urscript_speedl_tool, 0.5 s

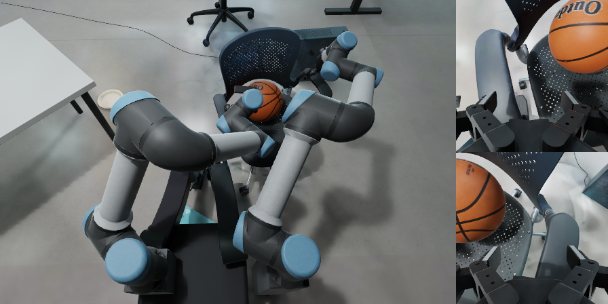R 424 919 1015, -20 91 36, 75 -9 65, 85. L 52 936 785, -14 84 52, 99 14 5, 85. Camera 1622, 0 86 51, 100 0 0

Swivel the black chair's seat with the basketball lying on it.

speedl(in_tool([-0.022, 0.033, 0.004, -0.03, -0.04, 0.31]), a=5) # right
rq_move(0) # right
speedl(in_tool([-0.014, -0.045, 0.004, 0.02, -0.01, -0.24]), a=5) # left
rq_move(0) # left
